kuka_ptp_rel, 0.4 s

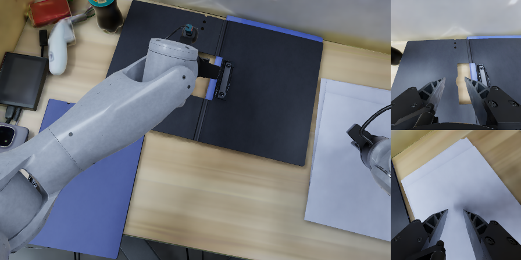R joints -87 -43 72 -93 107 28 -58, 428 -359 28, 39 -10 -92, -60 -78 -17, 30. L joints 46 -75 -31 -71 -83 43 51, 568 35 78, 55 -5 -83, -15 -99 -4, 39. Camera 142 -22 874, 33 3 -94, 10 -100 0

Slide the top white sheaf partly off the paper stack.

R: PTP_REL {A1 21.25, A2 -8.81, A3 -8.67, A4 19.33, A5 -3.64, A6 9.43, A7 -8.28}
R: GRIP(30.4)
L: GRIP(38.1)
